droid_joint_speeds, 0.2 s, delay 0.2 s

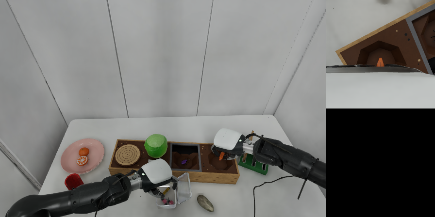R joints -61 -61 77 2 -25 -12 11, 492 -216 112, -12 8 -99, 53 85 0, 13, tips -57 135 171, -52 171 165, -41 122 106, -58 127 97, -85 124 93. L joints -48 44 -70 -26 24 15 -16, 352 17 98, -7 -25 -97, 49 -85 19, 39, tips -5 123 187, -6 182 181, 5 124 115, 24 129 113, 45 130 116. Camera 13 36 834, 74 -1 -68, -2 -100 -1

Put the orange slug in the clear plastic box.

[-0.24, 0.05, -0.02, -0.41, 0.07, 0.28, 0.42, 0.97, 0.000, 0.000, 0.000, 0.000, 0.000, 0.000, 0.000, 0.000, 0.000, 0.000, 0.000, 0.000, 0.000, 0.000, 0.000, 0.29, 0.24, 0.35, -0.26, 0.51, -0.02, -0.41, 0.13, 0.001, -0.021, 0.002, 0.000, 0.021, -0.003, 0.000, 0.000, 0.000, 0.000, 0.000, 0.000, 0.000, 0.000, 0.000]
